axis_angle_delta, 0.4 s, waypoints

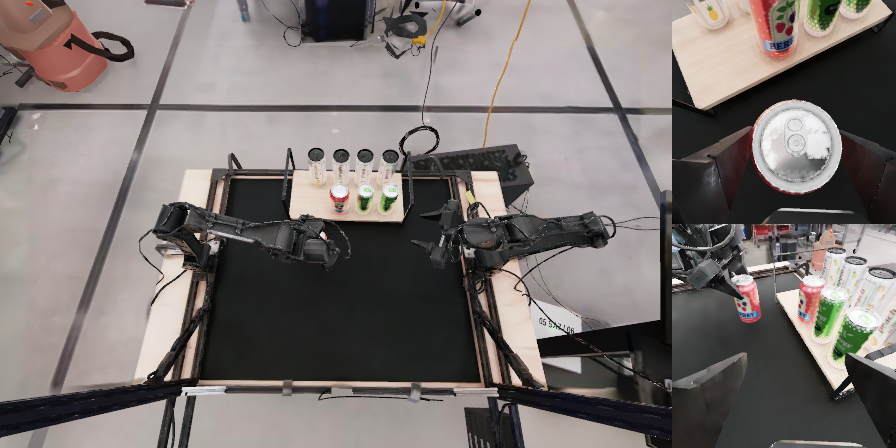R 45 -219 229, 35 81 -48, 92 -39 1, 79. L 42 76 147, 49 -28 -83, -51 -86 -1, 66. Camera -292 9 1032, 40 1 -92, 1 -100 0

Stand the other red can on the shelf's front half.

right position: -1.3 -2.6 -0.2; rotation: 0.85 -0.34 0.40 7.1; gripper: 8.0
left position: 0.0 0.0 0.6; rotation: -0.68 -0.33 0.65 1.0; gripper: 5.1
